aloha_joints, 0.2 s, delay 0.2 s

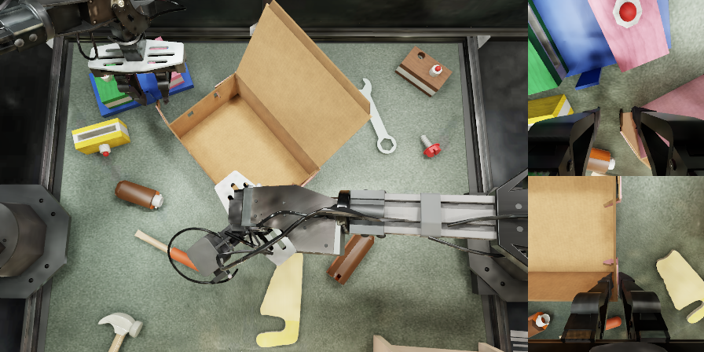R joints -4 29 -9 -2 70 -41, 38 11 71, 1 1 -100, -76 -65 -1, 5. L joints 50 15 13 -9 72 -38, 257 211 71, -24 -2 -97, 8 -100 1, 30. Camera -1 2 712, 18 1 -98, 1 -100 0
[0.874, 0.270, 0.225, -0.156, 1.252, -0.671, 0.52, -0.073, 0.511, -0.166, -0.040, 1.230, -0.716, 0.09]

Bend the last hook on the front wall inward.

[0.870, 0.273, 0.226, -0.158, 1.244, -0.669, 0.46, -0.073, 0.511, -0.166, -0.040, 1.230, -0.716, 0.01]
